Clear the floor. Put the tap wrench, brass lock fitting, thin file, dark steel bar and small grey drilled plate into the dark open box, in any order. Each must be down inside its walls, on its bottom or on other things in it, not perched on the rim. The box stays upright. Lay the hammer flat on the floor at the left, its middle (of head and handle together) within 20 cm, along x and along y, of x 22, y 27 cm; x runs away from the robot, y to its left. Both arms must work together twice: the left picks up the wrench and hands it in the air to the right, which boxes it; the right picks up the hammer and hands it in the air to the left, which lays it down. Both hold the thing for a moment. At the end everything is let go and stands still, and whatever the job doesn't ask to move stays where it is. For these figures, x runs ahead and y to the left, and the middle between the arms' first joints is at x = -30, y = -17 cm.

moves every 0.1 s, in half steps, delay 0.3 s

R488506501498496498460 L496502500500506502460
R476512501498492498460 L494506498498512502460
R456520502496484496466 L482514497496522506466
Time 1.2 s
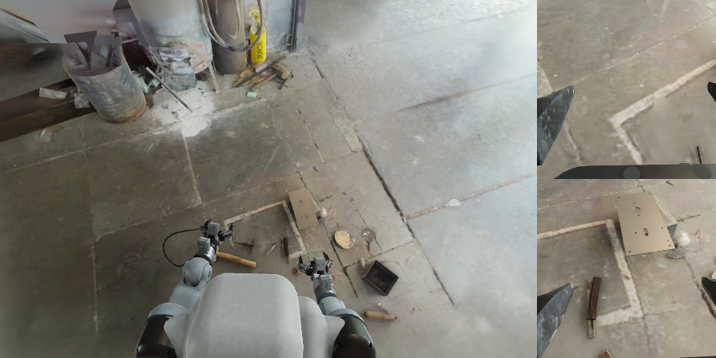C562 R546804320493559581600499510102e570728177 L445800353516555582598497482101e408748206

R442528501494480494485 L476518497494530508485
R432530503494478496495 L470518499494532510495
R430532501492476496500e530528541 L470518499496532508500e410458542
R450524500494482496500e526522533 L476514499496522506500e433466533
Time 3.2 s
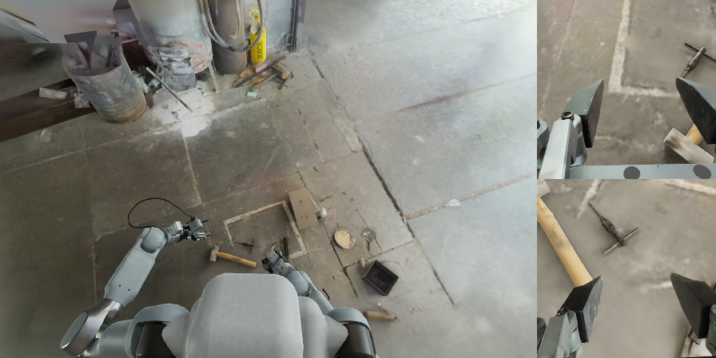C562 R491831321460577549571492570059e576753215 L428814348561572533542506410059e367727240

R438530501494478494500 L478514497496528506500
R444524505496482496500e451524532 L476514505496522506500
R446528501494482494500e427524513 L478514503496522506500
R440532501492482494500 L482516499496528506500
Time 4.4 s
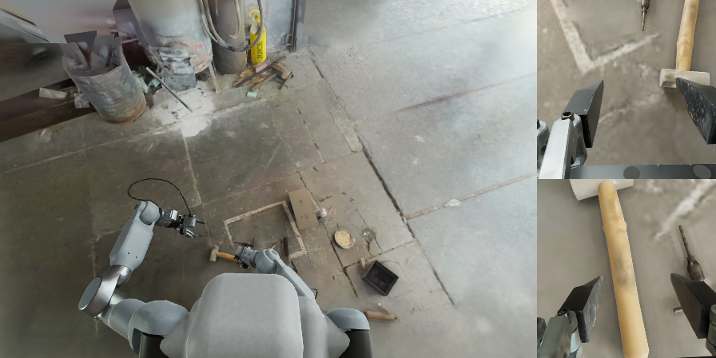C562 R459845322455586523538496592059e553764239 L416821346559581495490501400059e371728265

R482510501498494498500 L492506500498508502500
R488506499 L496504500e495484518
R490504500500496498500 L496502500498504502500e491478518
R486504501500494498500 L490504498498506502500
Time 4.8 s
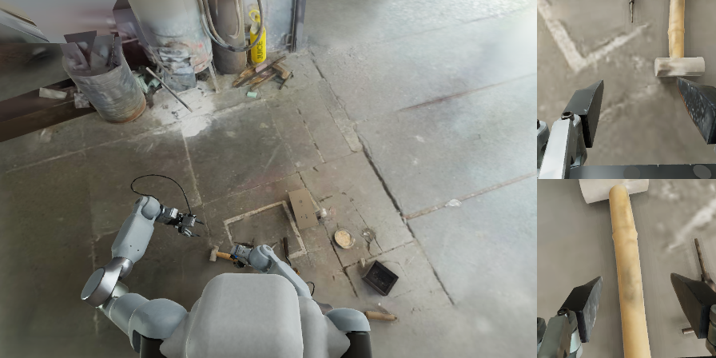C562 R455847322455587519534497594059e551764244 L414823346556582490483500401059e371726271

R482504499 L492504500498506502500
R484506501498496500500 L494504498498506502500
R490506498e499498520 Le497486516
R494502502e503498516 Le494484510
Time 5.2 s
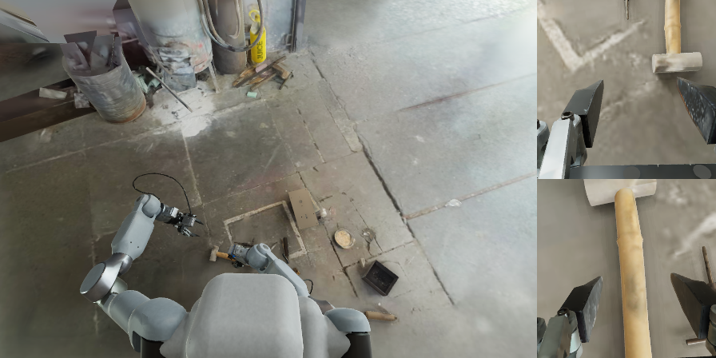C562 R452848322455587517531497595059e550764247 L413823346555583487479498402059e371724274

L494502500
R504504500 L496502500
R504502500
hold
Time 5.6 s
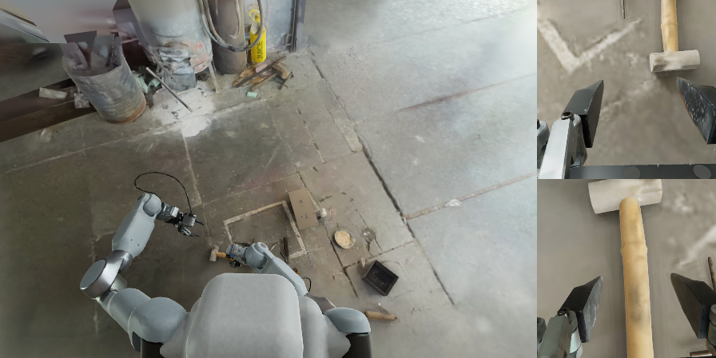C562 R451848322454587517530498595059e549764249 L413823346554583486478498403059e371723275

hold
hold
hold
hold
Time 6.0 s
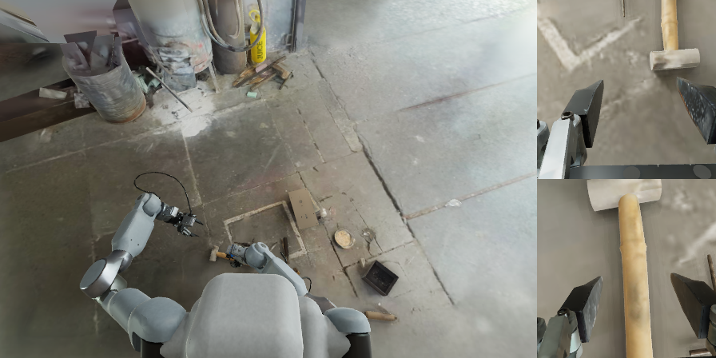C562 R451849322455587517530498595059e549764249 L413824346554583486478498403059e371723275

hold
R498510500
R496520500
R492534500500498498500
R490540502
R492538502
R496534498
R496522500e501498516
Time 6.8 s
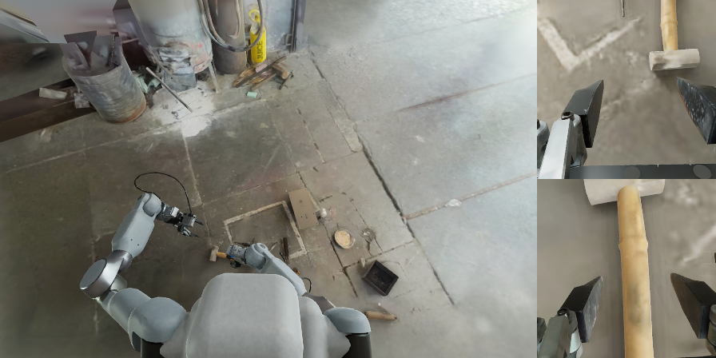C562 R450855323455588516529497596059e547764250 L413824346554583486478498403059e371723275

R498514500e507498518
R502508502
R502506500
R500502500500500500460
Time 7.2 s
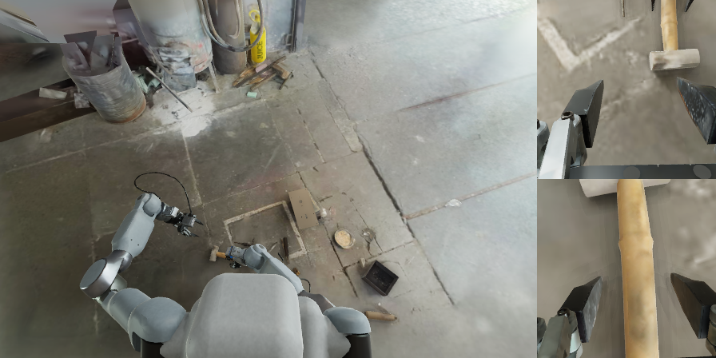C562 R450859323455588516530497595059e546764252 L413824346554583486478498403059e371723275

R498502500500500500460
R498500500500500500466
R498500500500500500485
R498500500500500500486
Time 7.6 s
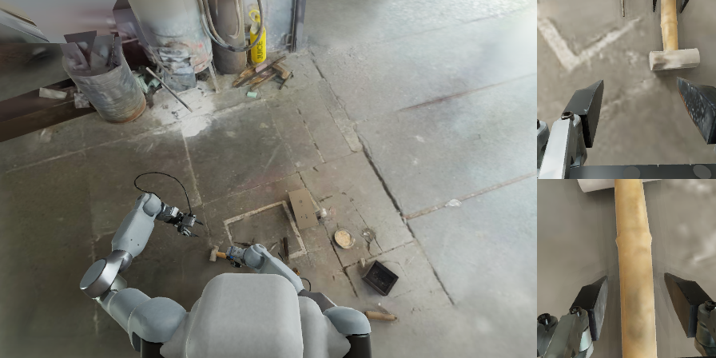C562 R450860322455588516529497596029e546764253 L413824346554583486478498403059e371723275

R498500500500500500486
R498478500
R498454500
R494438502
R488432503e499502476
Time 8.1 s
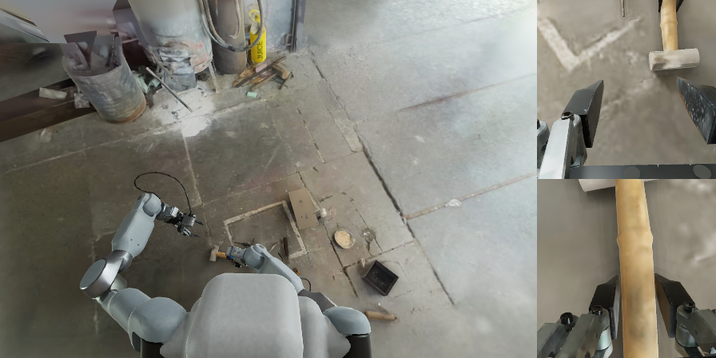C562 R451858322457589516530498595029e547764252 L413824346554583486478498403059e371723275

R490456500e491502476
R488478501498502506490
R494490502
R496492502
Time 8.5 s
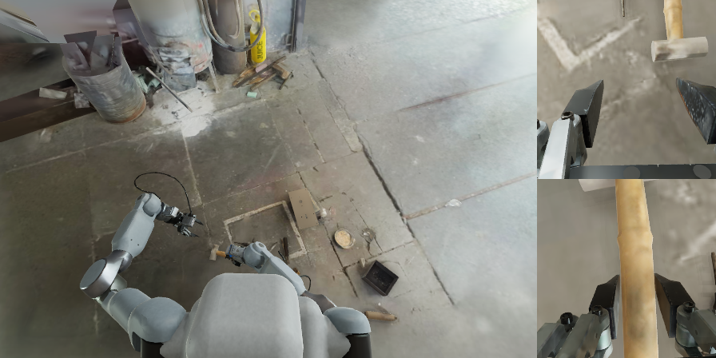C562 R451850322456589516529497596029e548764251 L413824346554583486478498403059e371723275

R496494502
R496494502
R496494502
R496496500
hold
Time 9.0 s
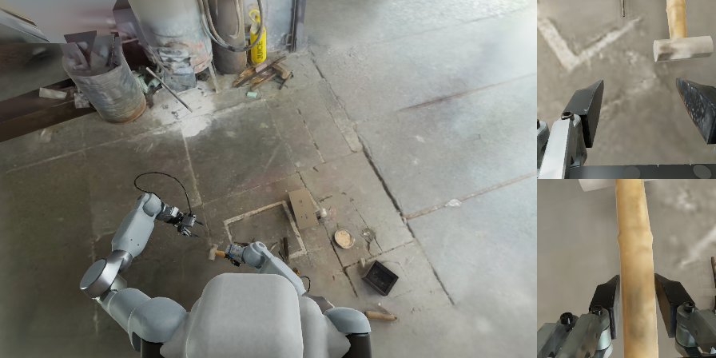C562 R450849322456588516529498596029e547764250 L413824346554583486478498403059e371723275

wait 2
R506492506 L514500499
R515486511 L528502499
R527478521502498500490 L554504493
R535472524 L572508489
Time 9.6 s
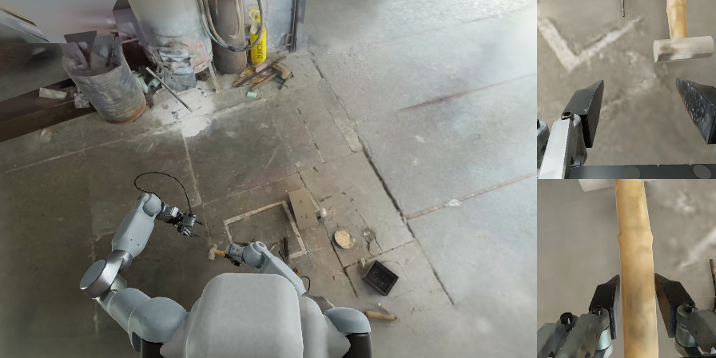C562 R450848322455588515529498596029e548764250 L413824346554583486478498402059e371723275

R529476523 L566508489e502498506
R529476525500498500490 L566506489e502498510
R537478524 L566506491
R544476536 L576506490
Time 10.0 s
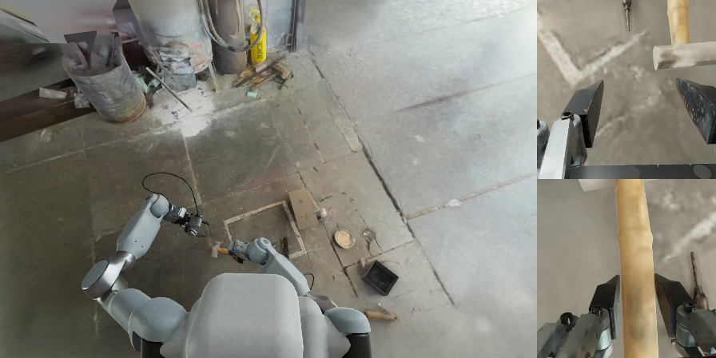C562 R455844326455588516528497596029e551764250 L424825345555583486479498402059e372724275

R544478536502498500490 L582506488
R544484532 L579508486
R546488534502498498490 L576506488
R527492521 L548504492
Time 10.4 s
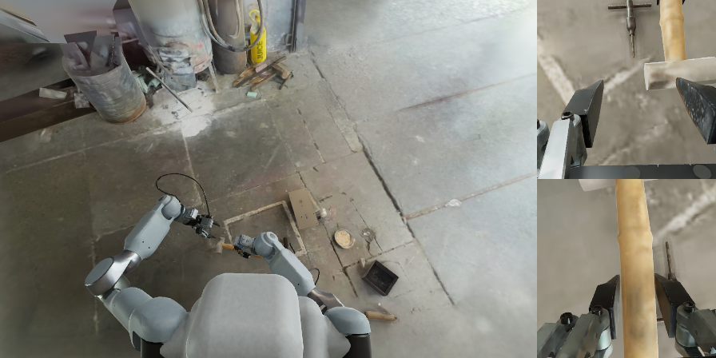C562 R463839331454588514526499597029e556763253 L438826344554583486479498402059e374726276

R519494517 L540504492
R521496515 L540506494
R527498519 L548504492
R523500517500498500490 L538502492
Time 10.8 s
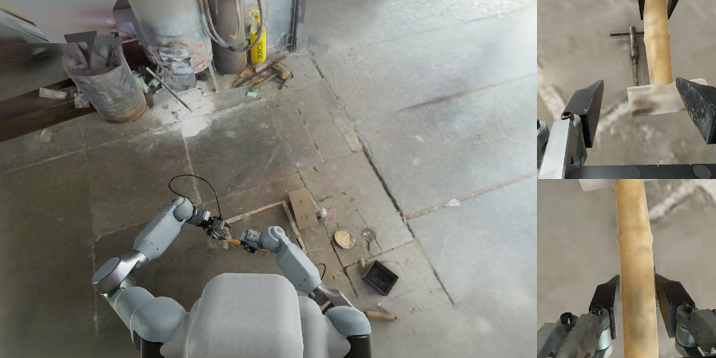C562 R468837335454588514525498597029e559762256 L447827343554583486479498402059e376729277

R517500511 L528502495
R517502511 L524502495
R516502509e496502496 L522502495
R514502507e494502496 L520502495
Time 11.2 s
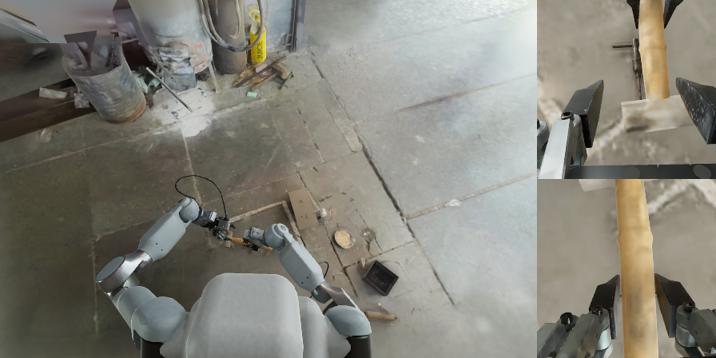C562 R471837337453587513524498597029e561762257 L453828343554583486478498402059e378730278

R510502508 L520502495
R510504506 L520502495
R510504506 L520502495
R510502506 L514502495
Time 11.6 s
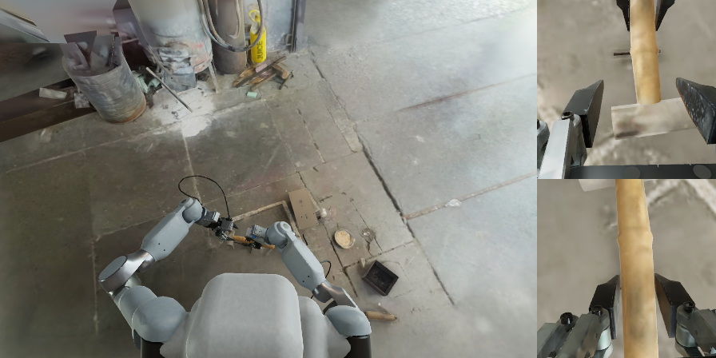C562 R474837339454588513524498597029e561761257 L456828343554583486478498402059e379731278

R508504504 L508500496
R504504502 L504500496
R504502502 L504500496
R504502502 L504500496
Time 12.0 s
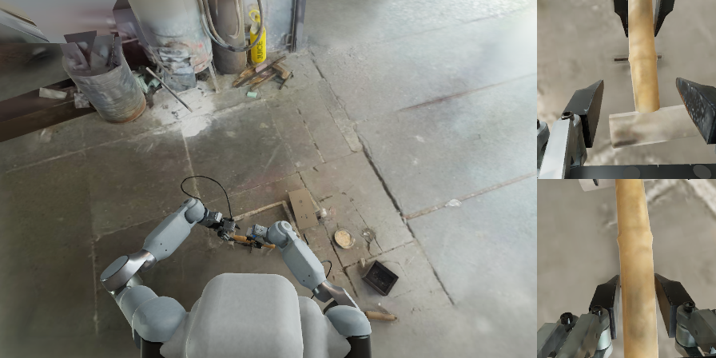C562 R475837339453588513524498597029e561761257 L458828342554583486478498402059e380732279

R504502502 L504500498
R504502502
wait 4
L510512496
L518524491
L518530489
L512528491
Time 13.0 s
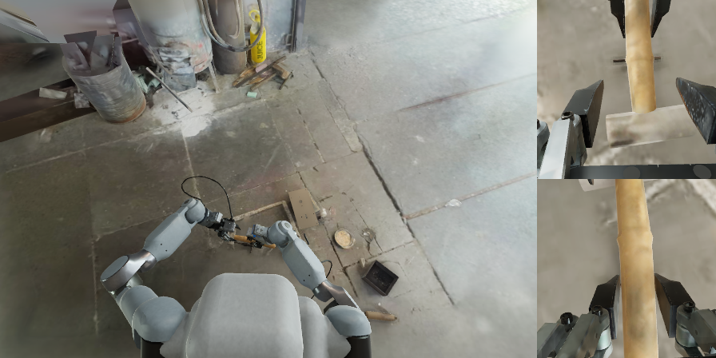C562 R475837340454588513524498597029e561761257 L459829342554583486478498403059e380732279

L510522496
L508518496
L504514498
L502514498
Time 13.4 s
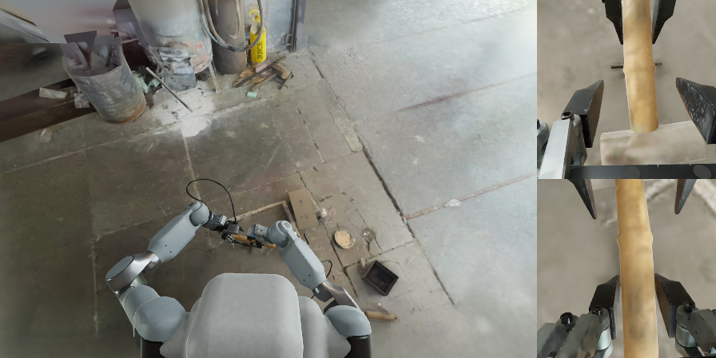C562 R475837340454588513524498597029e561761258 L463834340554583486478498403059e382734279

L504514500
L506514498
L504512498
L500508498
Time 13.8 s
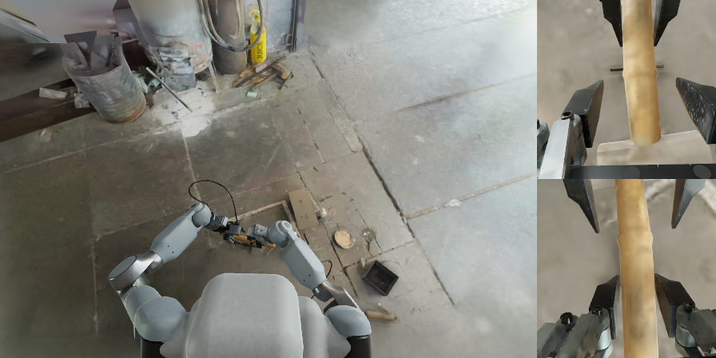C562 R475837340454588513524498597029e561761258 L464836340554583486478498403059e384736279

L498504500
L500502500500502500460
L500502500500502500460
L498502502500500500465
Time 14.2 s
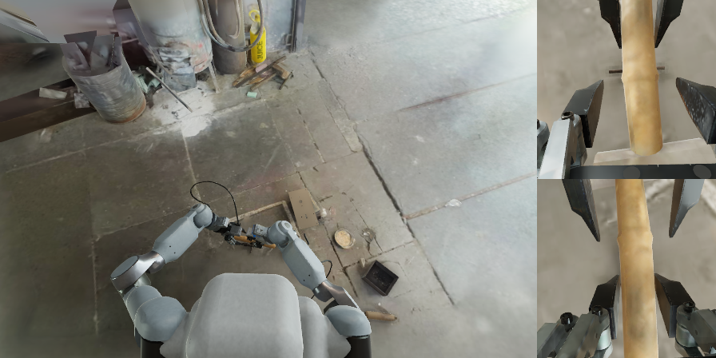C562 R475837340454588513524498597029e561761258 L465837340554583486478498403059e385736279

L498500502500500500484
L498500500500500500485
L498500500500500500485
L498500500500500500485
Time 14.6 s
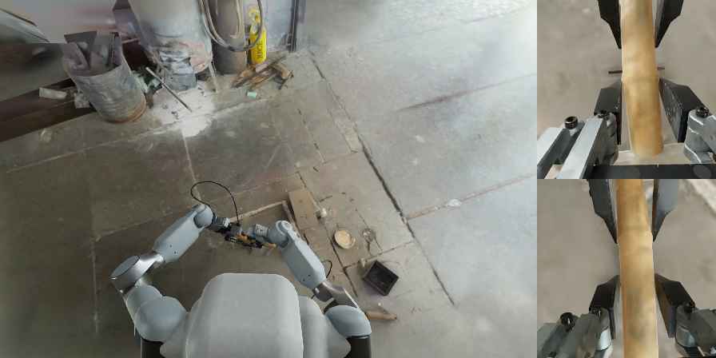C562 R475837340454588513524498597029e561761258 L465838339554583485477498403029e385736280

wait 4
R500500500500498500530
R500500500500498500530
R500502498500500498524
R502504494500500498507 L506496502
R500502496 L506498502
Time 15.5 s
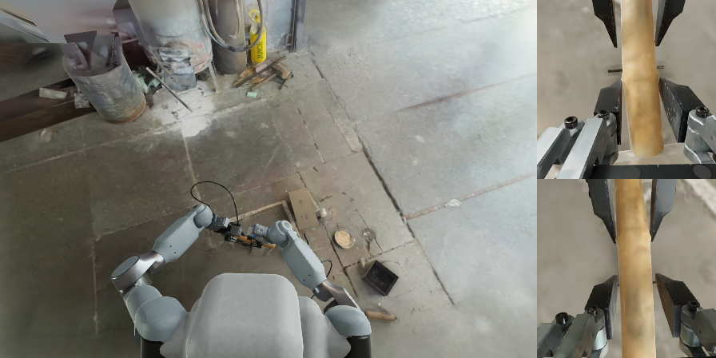C562 R475836340453587513523498597051e561761258 L464838339554583485477498403029e385736280

L504498502
L504498502
L504498502
L504498502
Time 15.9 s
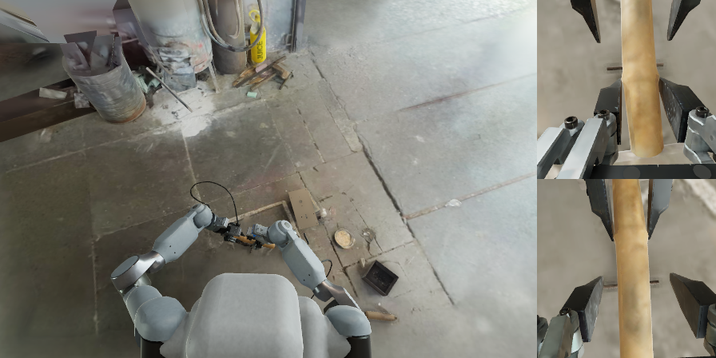C562 R475837340454588513523498597057e562761258 L464838339554583485477498403029e385736280

R508490498500500500489
R514476495500500500489
R531470489498504498492 L488500505500496500490
R543468482498510498500 L474502507500490500490
R557486473498514496500e507504440 L447510515500482502490
R558500465496516494500e476512415 L429514517500476502490
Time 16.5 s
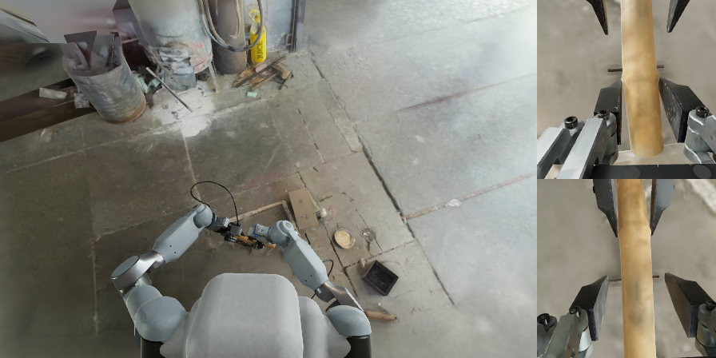C562 R480833338455589513525498597047e564761254 L464838340555582486479498402029e384736278

R541504468496514496500 L441512515500480502490
R539508470496516496500 L439510517500480502490
R551514470496518494500e465504432 L435510519500476500490
R550518464494520494500 L423514520500476502490
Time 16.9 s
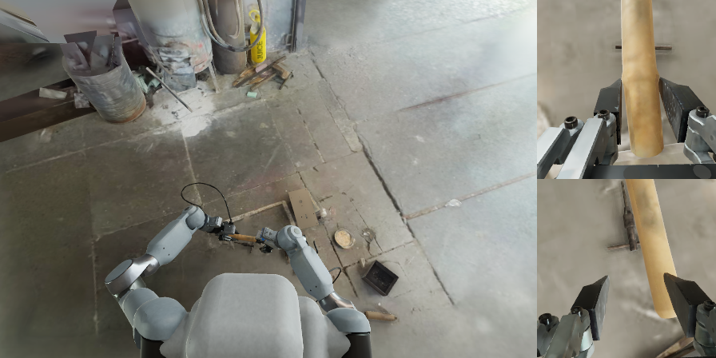C562 R491833332461591516534498594047e563762242 L453839343556583494492498400029e380734275

R550518464494520494500 L421516518498476502490
R552518464494520494500 L425514518498474500490
R552520464494518494500 L425514520500474502490
R554520463494518494500 L423516518500476502490
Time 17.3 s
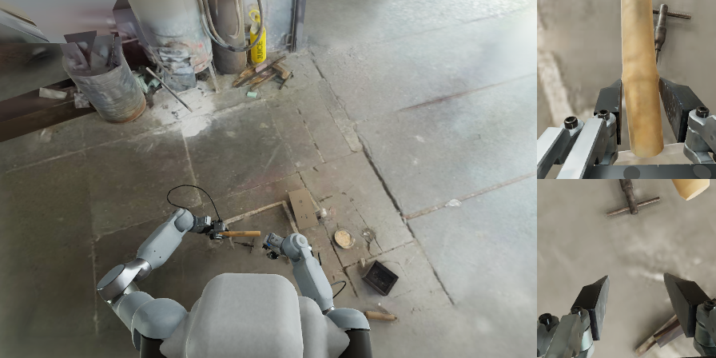C562 R500837327468593517544499590047e558762231 L443841347556583502507498400029e377733271

R556522463496520492500 L425514518500476500490
R554522465496520492500 L423514518500474502490
R550522464494520494500 L421514518498474502490
R554520465496520494500 L423514518498474502490
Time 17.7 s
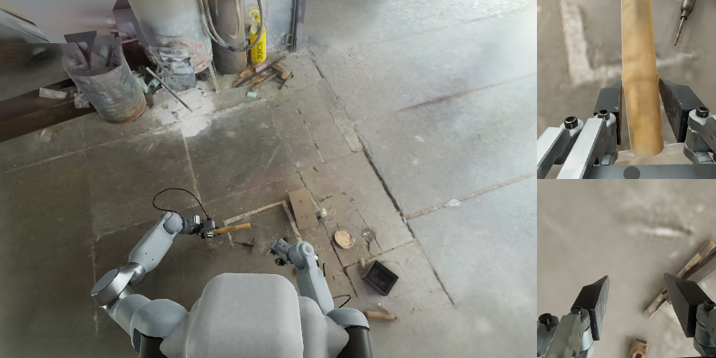C562 R513842319476596517556499583047e552760220 L428843351555582514526498404029e375732267

R554520465496518494500 L423512520500476502490
R533512478496510496500 L450508508500486502490
R525510485498510496500 L458508508500488502490
R525512485498512496500 L460508510500486500490
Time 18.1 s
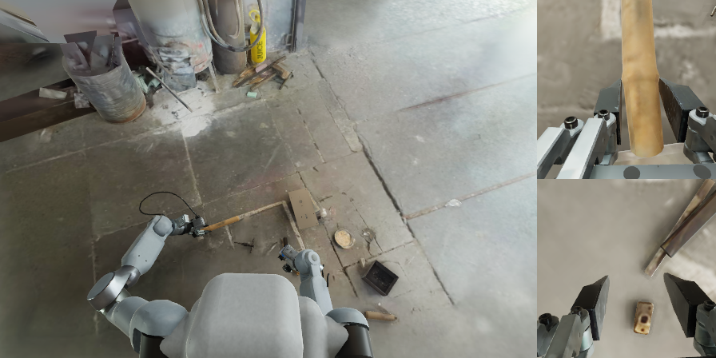C562 R523845313482597517565499576047e548759213 L416845355552583521541498409029e374731265

R529514481496510496500 L454508510498486502490
R523510485498508498500 L462508506498490502490
R517510487498508498500 L470504505500492500490
R512508489498506498500 L476502505500492500490
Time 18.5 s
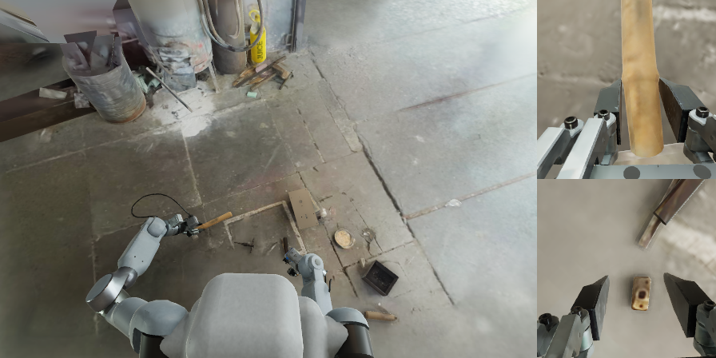C562 R528847310486598516570498572047e545758210 L409846357550583526548498412029e373731265

R510506492 L480504505500494502490
R512506491498504498500 L482504503500496502490
R512508489498506498500 L480504503500494500490
R510508492498506500500 L480504503500494500490
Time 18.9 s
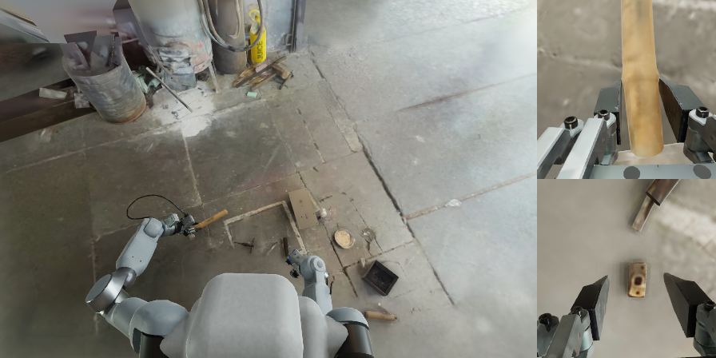C562 R531849308488598516572497569047e543757209 L405847358549583528552498415029e373731264

R512508489 L482504503
R508504494 L488502501
R502502496 L494500500e504506494
Le504506494
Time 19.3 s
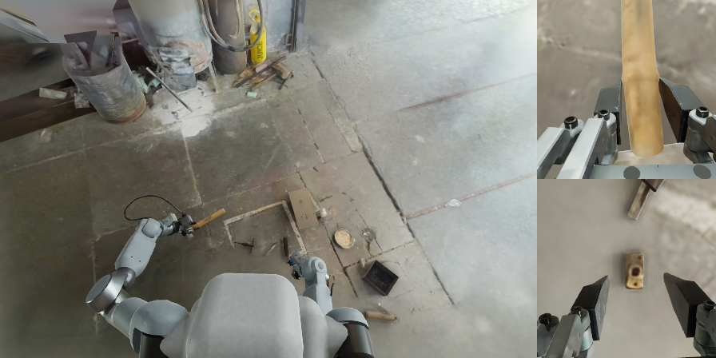C562 R533850307489598516574498567047e542757208 L402847359548583529555498417029e374732264

hold
L496502498
L496502498
L496502498
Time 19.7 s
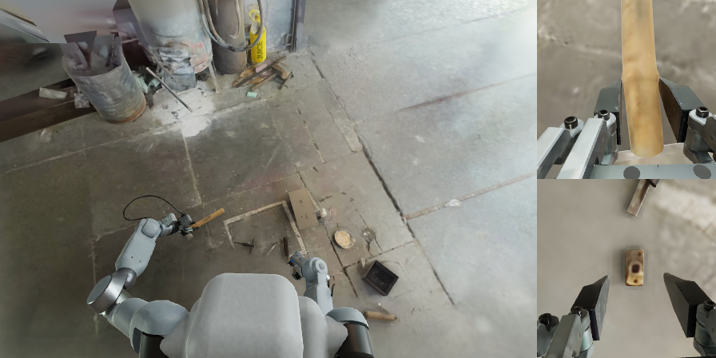C562 R534850306489598515574498567047e542756208 L402847359548583530555498417029e374732264

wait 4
R500514500500502498500 L500510500
R498526500 L500522500500498500490
R494534498 L500538500
R496534502 L500546500
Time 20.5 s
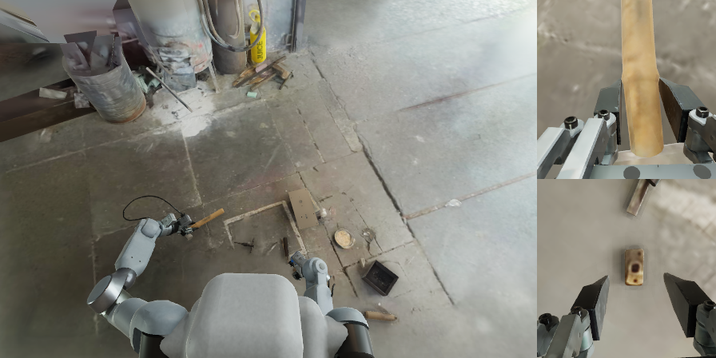C562 R534851306490598516574497567047e542757208 L402848359547583530555498417029e375733265

R498532502e510504510 L498544498
R496528502e514504509 L496538500
R500520502 L494526502
R498514502 L496516502
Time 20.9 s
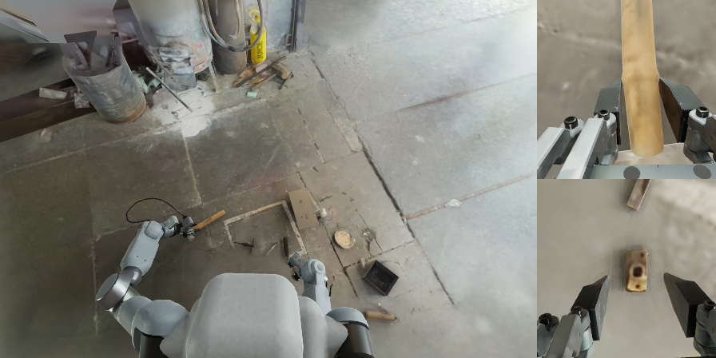C562 R533858306490598515575497566047e541757209 L402857358548583530556498417029e379737268

R500506504 L498508502
R498502504 L500506500
R498502502500500500461e514500501 L500504500500500500524
R498502500500500500461e514500501 L500502500500500500524
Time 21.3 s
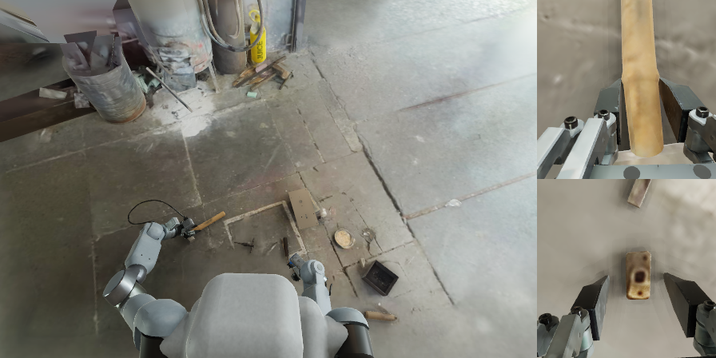C562 R533861306490598515575497566047e543758210 L402860359547583530556498417029e382738270

R502504498500498500471 L500502498500500500520
R502502498500500500490 L500504496498500502506
R502502498500500498490 L500504496
R502502498500500498490 L500502496
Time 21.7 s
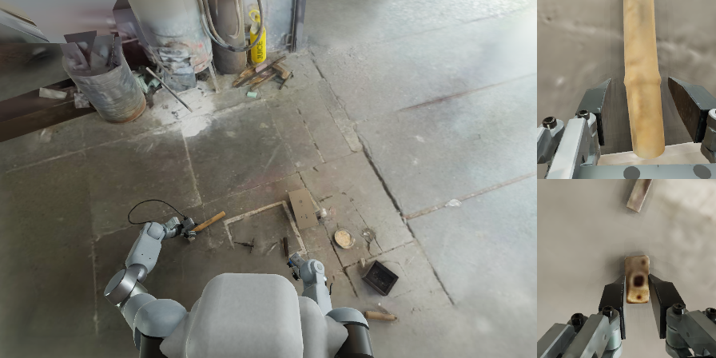C562 R533861307489598516575497566019e544758210 L402860359547583530556498417051e382738270

hold
hold
R502478498 L490484492
R502452498 L481468487
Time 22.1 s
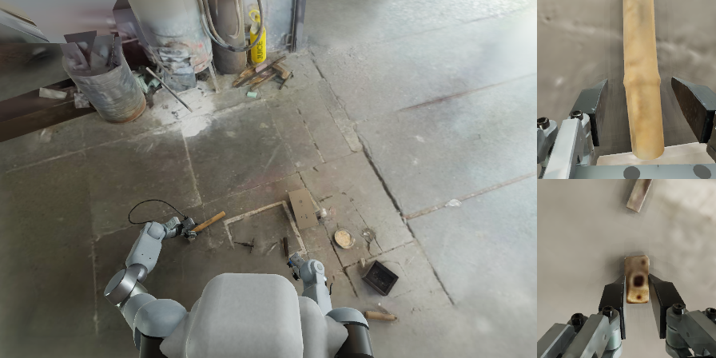C562 R533860306490598515575497566019e543757209 L402859359547583530556498417052e380737268

R498434504 L479442487
R496432508 L485422489
R498458508 L496438496
R500482506 L506466500
R498496502 L510484498
